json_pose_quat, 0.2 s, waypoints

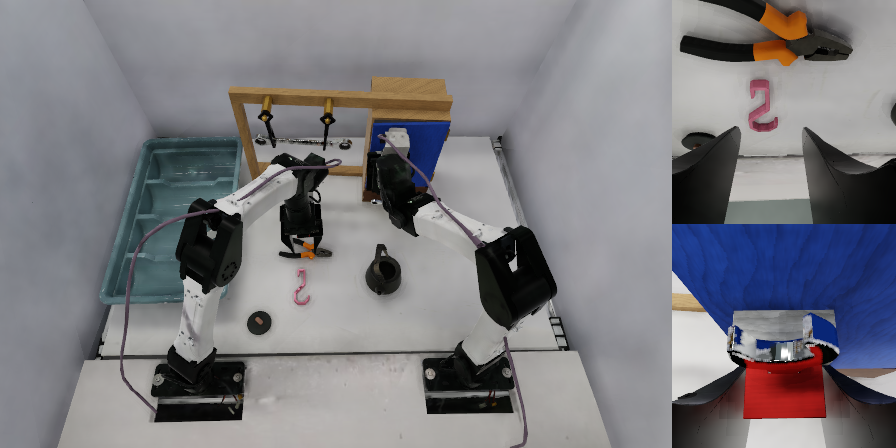R 462 -132 185, 94 2 -35, 2 -100 0, 46. L 298 72 85, -7 -4 -100, 6 -100 3, 52. Camera -167 10 942, 53 -2 -85, -2 -100 1
{"right": {"position": [0.462, -0.132, 0.185], "rotation": [0.005, -0.822, -0.006, -0.570], "gripper": 0.046}, "left": {"position": [0.298, 0.072, 0.085], "rotation": [0.018, 0.999, 0.029, -0.034], "gripper": 0.052}}

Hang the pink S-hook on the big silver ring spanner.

{"right": {"position": [0.468, -0.131, 0.186], "rotation": [-0.003, -0.824, 0.014, -0.567], "gripper": 0.001}, "left": {"position": [0.278, 0.083, 0.070], "rotation": [-0.003, 0.996, 0.018, -0.084], "gripper": 0.053}}
